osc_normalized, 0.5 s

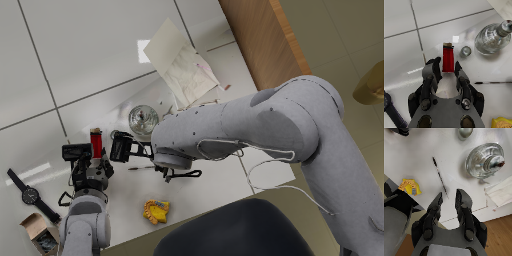R 372 26 84, 11 19 -98, 86 -51 0, 30. L 438 179 43, 76 -23 -61, -28 -96 1, 31. Camera 194 9 1265, 17 -7 -98, -37 -93 0

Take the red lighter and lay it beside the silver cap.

[-0.064, 0.017, -0.056, 0.024, -0.017, 0.239, 0.51, 0.029, 0.000, -0.057, 0.016, -0.004, -0.015, 1.00]
